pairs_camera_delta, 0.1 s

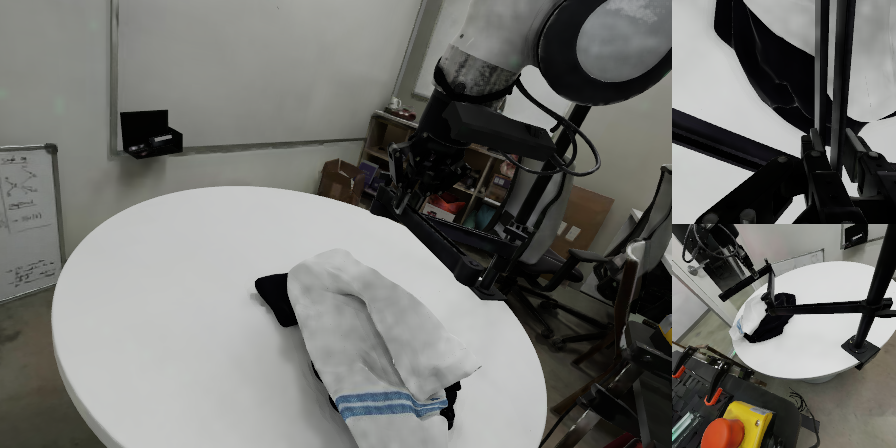R 104 -27 535, -32 78 53, -92 -13 -36, 19. Camera 408, 27 -87 -41

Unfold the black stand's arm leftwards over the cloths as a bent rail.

position x=-13 y=+38 z=-92 rotation rx=-2.2 ry=+3.8 rz=+1.5 grip=-18
